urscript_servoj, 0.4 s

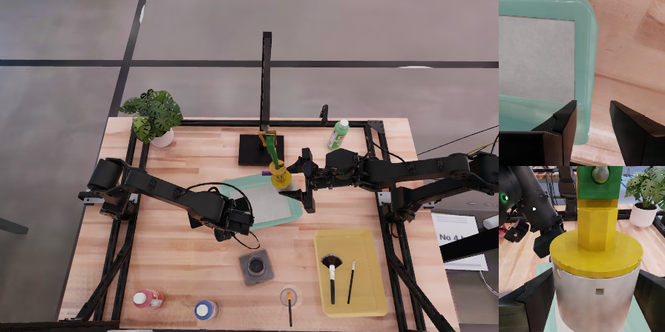R joints -7 69 36 13 -5 -2, 32 -72 216, 2 94 -35, 100 -3 0, 58. L joints -11 111 79 -61 -21 64, -12 112 89, 37 -4 -93, -22 97 -13, 27. Camera -296 12 1025, 43 2 -90, 1 -100 -1
servoj([-0.1175, 1.2116, 0.6241, 0.2253, -0.0941, -0.0268]) # right
rq_move(70) # right
servoj([-0.1898, 1.9334, 1.3744, -1.0677, -0.3749, 1.1085]) # left
rq_move(168) # left

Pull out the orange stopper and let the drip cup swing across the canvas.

servoj([-0.1290, 1.1186, 0.6583, 0.0281, -0.1058, -0.0385]) # right
rq_move(110) # right
rq_move(166) # left
